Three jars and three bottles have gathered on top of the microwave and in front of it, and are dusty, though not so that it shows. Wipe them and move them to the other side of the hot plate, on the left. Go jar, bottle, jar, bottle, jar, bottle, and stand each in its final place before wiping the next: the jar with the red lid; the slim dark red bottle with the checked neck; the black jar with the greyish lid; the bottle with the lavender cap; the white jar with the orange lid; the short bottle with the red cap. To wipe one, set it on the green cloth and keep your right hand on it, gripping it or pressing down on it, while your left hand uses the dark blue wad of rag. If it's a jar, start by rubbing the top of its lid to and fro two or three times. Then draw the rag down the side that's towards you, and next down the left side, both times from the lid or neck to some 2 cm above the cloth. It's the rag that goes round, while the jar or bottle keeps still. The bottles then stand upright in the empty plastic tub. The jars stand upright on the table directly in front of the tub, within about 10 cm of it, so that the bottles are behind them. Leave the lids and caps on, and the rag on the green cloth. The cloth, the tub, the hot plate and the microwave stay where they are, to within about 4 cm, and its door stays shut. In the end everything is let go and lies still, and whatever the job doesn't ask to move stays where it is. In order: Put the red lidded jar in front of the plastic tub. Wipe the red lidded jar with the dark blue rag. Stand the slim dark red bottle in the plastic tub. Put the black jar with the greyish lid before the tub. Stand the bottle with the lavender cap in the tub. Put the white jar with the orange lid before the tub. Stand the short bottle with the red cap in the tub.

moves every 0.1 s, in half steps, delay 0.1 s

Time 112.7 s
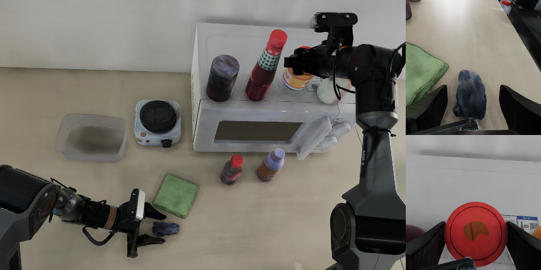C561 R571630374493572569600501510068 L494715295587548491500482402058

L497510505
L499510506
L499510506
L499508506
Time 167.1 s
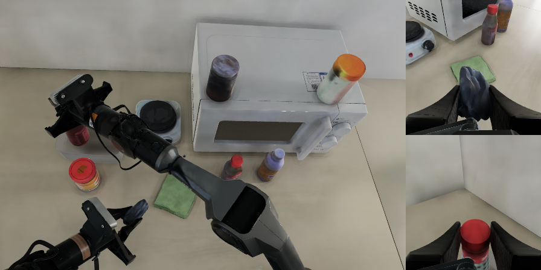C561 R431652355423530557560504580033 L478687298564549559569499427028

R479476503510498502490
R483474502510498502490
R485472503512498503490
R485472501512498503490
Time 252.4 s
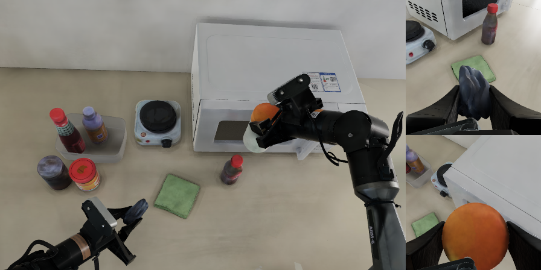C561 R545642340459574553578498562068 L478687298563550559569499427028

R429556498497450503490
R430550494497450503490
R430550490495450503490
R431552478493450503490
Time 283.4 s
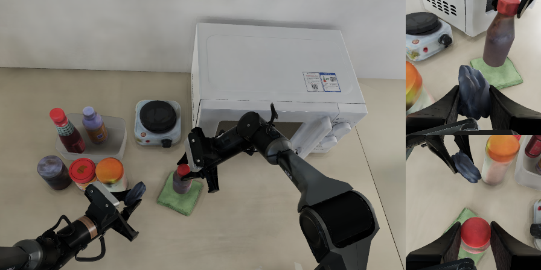C561 R504685324436576487476497597033 L475696311558549565575499434029

R497506487494498501490
R498502491
R499500496
hold
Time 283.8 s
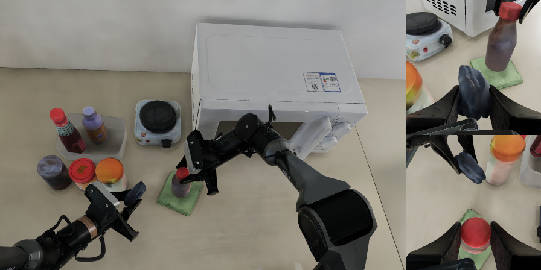C561 R504686323436576484476500597033 L475696311558549565575499434029

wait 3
R500508500
R500518500
R500522500 L521496489500502500490
R501524502 L544492478500504500490
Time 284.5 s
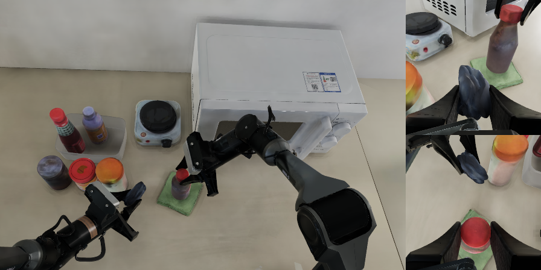C561 R503687322436575483475501597033 L476696311559549565574499433029

R503522505503500497490 L566488472500506500490
R505520505 L576484475500506500490
R505518503501500496490 L573484478500506500490
R508522502501500494490 L573486488500506500490
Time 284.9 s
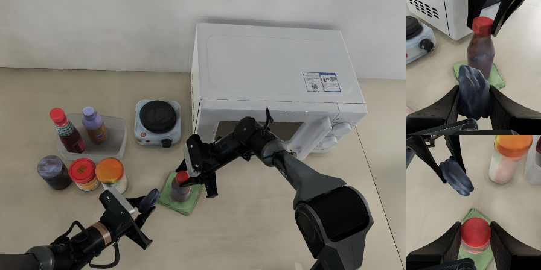C561 R503690322437575482475501597033 L486695306562548562571499430029

R510526502499500494490 L575490497500506502490
R507526496499500494490 L562494523
R507524489501500494490 L546496542
R509524490501500494490 L528510531
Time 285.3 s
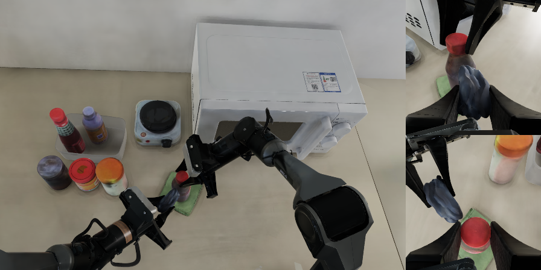C561 R503690322436575482475501597033 L497693307564548560569499428029

R511524490499500494490 L516520510497502503490
R508524483497496493490 L515538497495500505490
R508524481497496493490 L516552492492500506490
R509524480497494493490 L514574493490500508490
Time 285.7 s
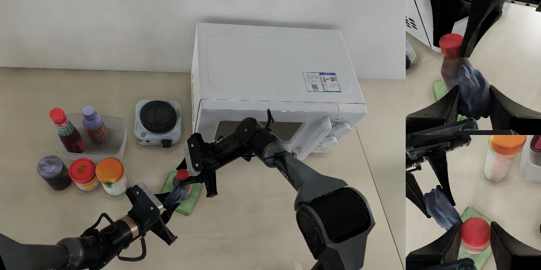C561 R504690323436576486478500598033 L500696308564549559567501426029

R507524479497494493490 L503584503488496509490
R508522481495494495490 L496574509488492507490
R508520483495496495490 L493562511488492505490
R510520494493498494490 L497526493496494501490
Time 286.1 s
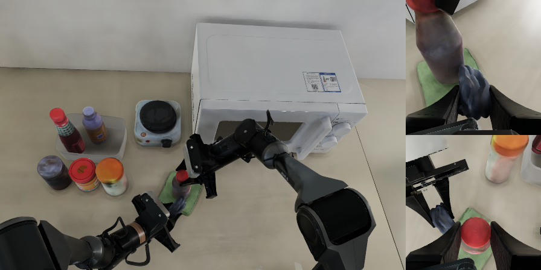C561 R503690322436576486476498597033 L501710306561557555566501425029

R508520502493498494490 L498502473499494498490
R508520500493498494490 L477472476503490495490
R508518500495498495490 L453452483505484495490
R508518500495500495490 L446444495506482493490
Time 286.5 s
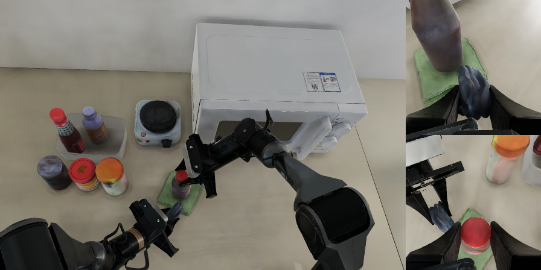C561 R503690322436576485475499597033 L499711304559558556569499428029

R508518500495500495490 L459436519508482494490
R508518500495500495490 L469432536508482494490
R508518500495500495490 L476438542505482495490
R510518500495500495490 L488442553505480495490
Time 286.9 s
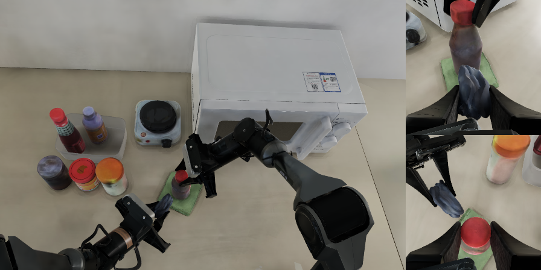C561 R503690322436575485475499597033 L492700306556553564576500435029

R510518500497500495490 L502442562506480493490
R510518500497500495490 L506454551505486495490
R502518499497500495490 L525470533503492497490
R496518499497502495490 L543486516
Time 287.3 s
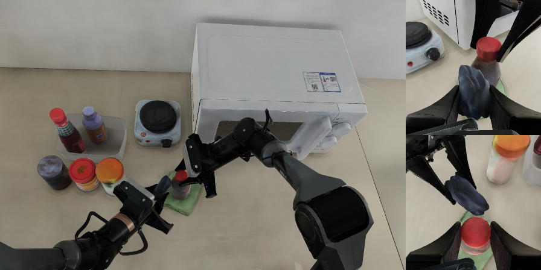C561 R503690322436575484475499597033 L492693315551549571582500442029

R496518499497502495490 L533502508
R498516500497502495490 L515516499496500501490
R500516500497500495490 L503528497495502503490
R500516500497500495490 L497538495493504503490
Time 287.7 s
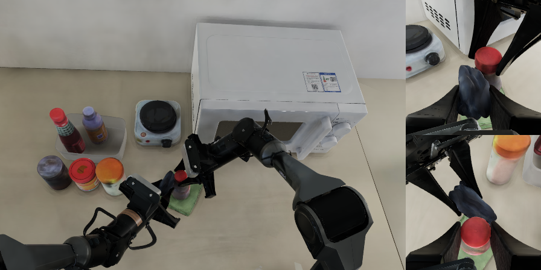C561 R503690322436575484475499597033 L495693318548549573583500445029

R500516500497500495490 L497552493491504504490
R502516500 L500562490490504506490
R502516500 L505570487490504508490
R502516500 L508576485488506509490
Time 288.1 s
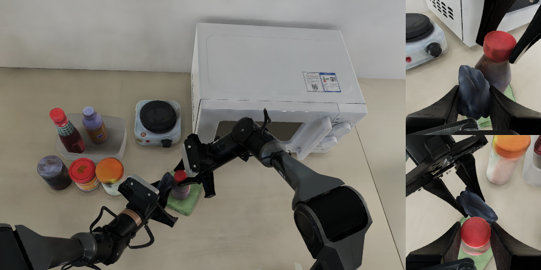C561 R502690322436576484475499597033 L493700319547551573585498447029

R502516500 L512572482488510509490
R502516499 L514556485490508506490
R510516500 L493522484498506501490
R516516500 L474498479
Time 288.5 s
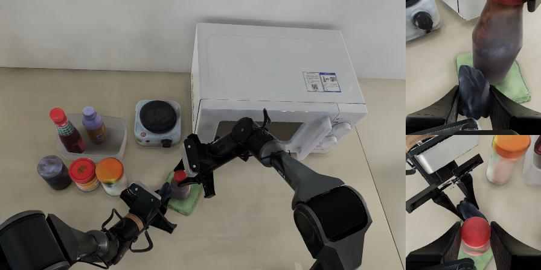C561 R502690322437576484475500597033 L493712317545558567583500444029

R510512500 L471468477
R502510500499502498490 L476448478503500495490
R498506501 L487440485505500495490
R498506501 L489450487
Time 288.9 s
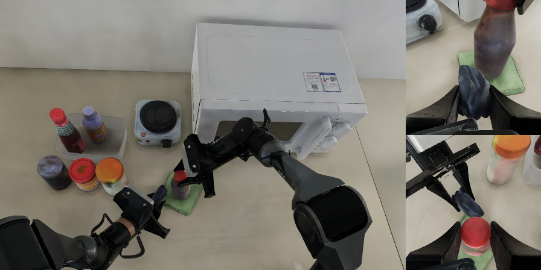C561 R502690322437576484475500597033 L489707314548556568582499443029

R493492503500502500490 L486446480505500497490
R487480503 L485438476507500496490
R489482504 L488456481
R493484504 L495478488
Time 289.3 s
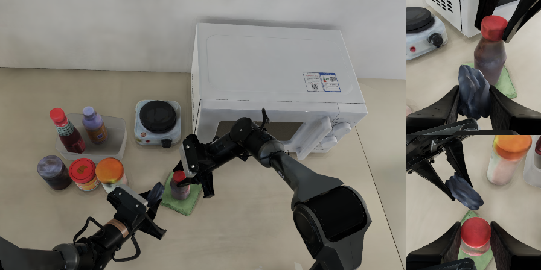C561 R502690322437576483475500597033 L488697312549551570582499443029

R494484507 L497496493
R496484509 L499500494
R496484509 L499500494
R496484509 L499500494
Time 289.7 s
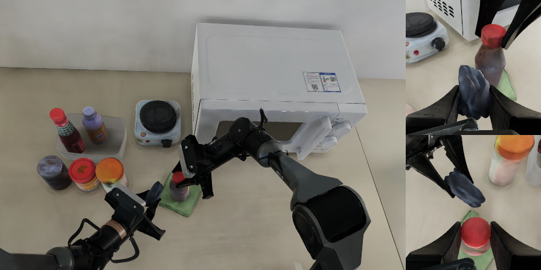C561 R501690321438576483475501597033 L487696311549551571582500443029

R496484509 L499500494
R496486509 L499500496
R496486509505502505490
R496488509505502505490
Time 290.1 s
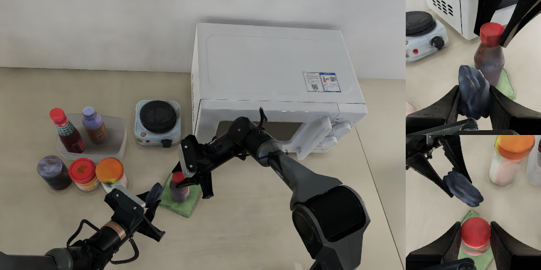C561 R501690321438576482475502597033 L487696310549551570582499443029

R498490508
R496490507
R497492505
R497492505
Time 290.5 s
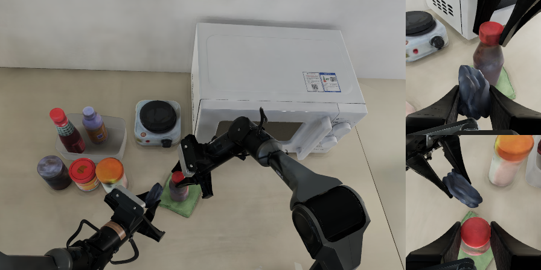C561 R501689321437576482475502597033 L487696310549551570582499443029

R499494504
R501496504
hold
hold
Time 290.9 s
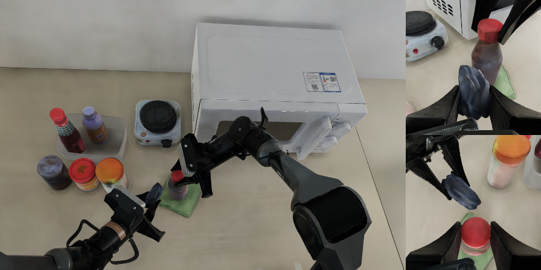C561 R500688322437575483475500597033 L487696310549551570582499443029

hold
R491474504500506502490 L486492499
R480448508499512504490 L470486495498502500490
R457438517496524507490 L452480493500504500490
R441442523496534509490 L441476490500506500490
R452466513495528505490 L459484490
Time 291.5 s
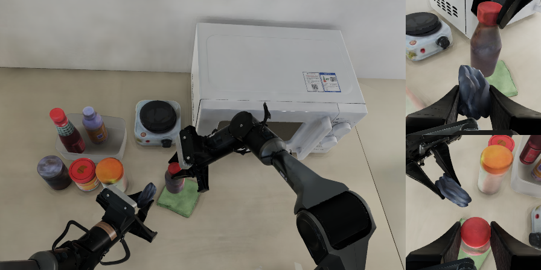C561 R497681325433574490483499599033 L481693309550551570582499443029

R451470523497534503490 L458482488500506498490
R447466533498540501490 L452476487
R442462546498548500490 L447476488502502499490
R442462552500550500490 L452480485
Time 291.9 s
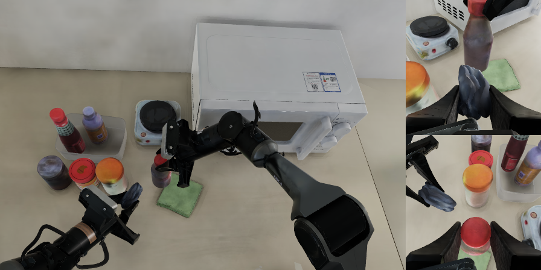C561 R488676328431572501502501600033 L473689307552550569581498441029

R448468556502552500490 L471490491
R451474558502552500490 L487496495
R450476564502548500490 L496500501
R450474571502542500490
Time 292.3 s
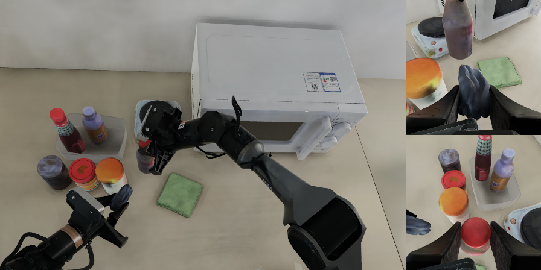C561 R479670336434572519529501596033 L469687306552550569580499440029

R464482555502530500490
R459480552504524501490
R448478554506520501490
R455482541506516501490
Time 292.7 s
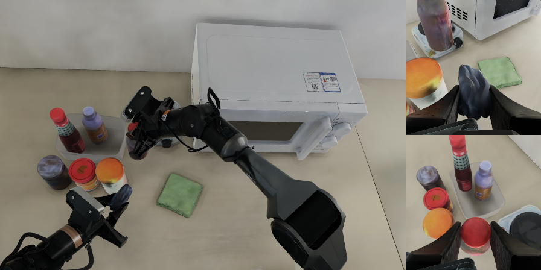C561 R472666345438573530545502589033 L468687306552550569580499440029

R449488531504514501490
R442494527502512499490
R449496523502510499490
R452502520504510501490
